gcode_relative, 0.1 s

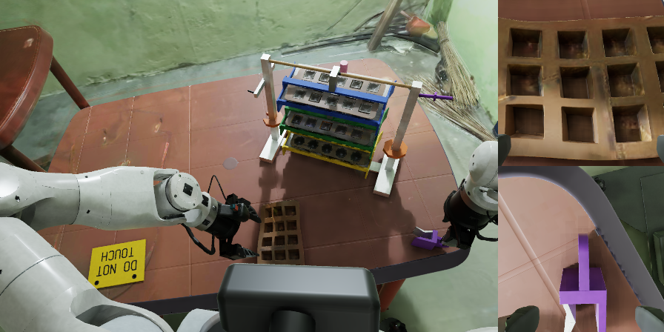R 335 -302 92, 2 8 -100, -96 27 0, 55. L 315 118 57, 0 -57 -82, -100 0 0, 82. Camera -4 -11 851, 54 17 -82, 9 -99 -14

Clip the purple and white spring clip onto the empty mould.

T1 G91 G1 X0.1 Y0.7 Z-5.0 A0.0 B0.0 C0.0 S55.8
T2 G91 G1 X0.0 Y0.0 Z0.0 A0.0 B0.0 C0.0 S82.4
